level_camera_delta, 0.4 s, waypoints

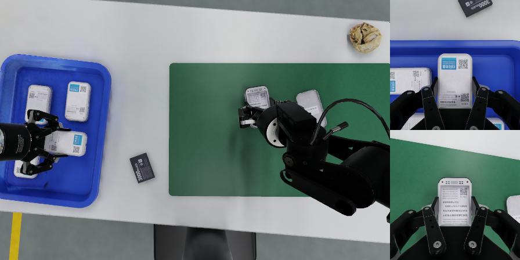R 155 649 73, -7 90 42, 99 0 17, 59. L -329 632 -24, 34 94 -4, -12 0 -99, 60. Camera 695, -1 100 1, 100 1 0

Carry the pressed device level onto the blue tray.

R501500500499500499491 L484510504500500500489
